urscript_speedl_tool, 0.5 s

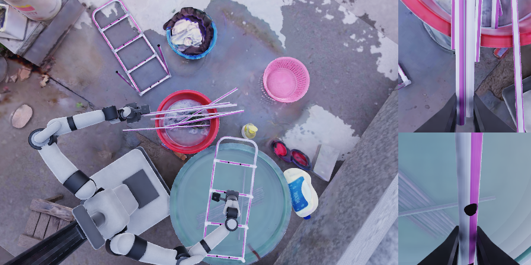R 196 1399 -281, 10 97 20, 15 -21 97, 16. L -312 1296 167, 36 93 -1, 13 -6 -99, 15. Camera 1664, 1 100 5, 100 -1 0

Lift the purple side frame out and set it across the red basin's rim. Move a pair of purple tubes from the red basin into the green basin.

speedl(in_tool([-0.008, -0.007, -0.019, 0.07, -0.02, 0.00]), a=5) # right
rq_move(255) # right
speedl(in_tool([0.002, 0.001, -0.008, 0.00, 0.00, 0.00]), a=5) # left
rq_move(255) # left
